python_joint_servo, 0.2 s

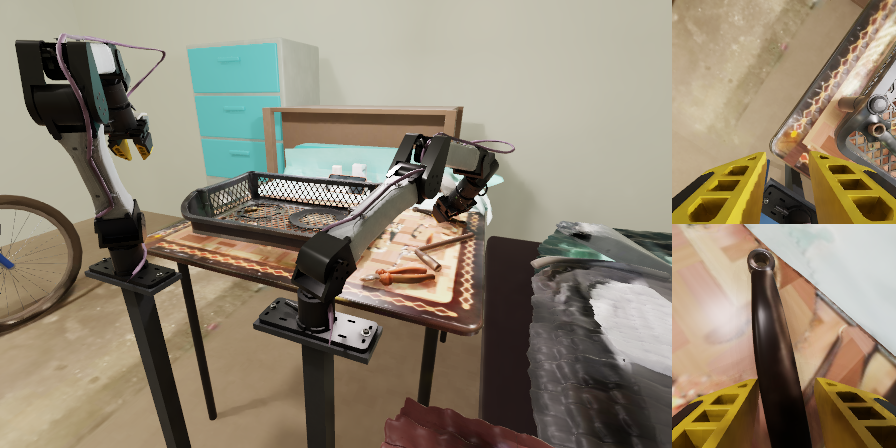R joints -22 159 146 -54 -34 -71, 593 -370 18, 51 40 -76, 77 -60 21, 40. L joints 42 67 73 -75 3 7, 183 385 220, 30 20 -93, 57 -82 1, 31. Camera -414 -449 373, 85 37 -37, 40 -92 -1
right.servo_j([-0.382, 2.778, 2.554, -0.942, -0.599, -1.241])
right.gripper.move(0.040)
left.servo_j([0.734, 1.166, 1.282, -1.316, 0.054, 0.116])
left.gripper.move(0.031)

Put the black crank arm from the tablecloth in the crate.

right.servo_j([-0.374, 2.786, 2.575, -1.028, -0.600, -1.244])
right.gripper.move(0.035)
left.gripper.move(0.032)
